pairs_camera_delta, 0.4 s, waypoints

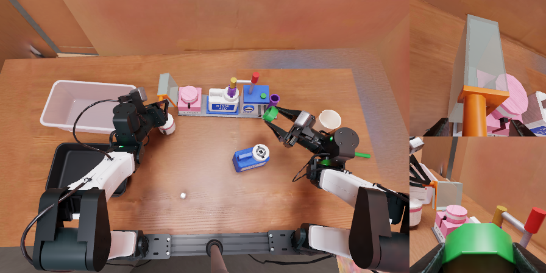R 199 -59 652, -81 -56 20, 57 -82 3, 45. L -148 -108 749, 32 -65 69, 84 -14 -53, 42. Camera 801, -1 -35 -94

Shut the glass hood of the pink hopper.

R: grip=-45 | L: position x=-1 y=-7 z=+4 rotation rx=-0.1 ry=-0.4 rz=-1.2
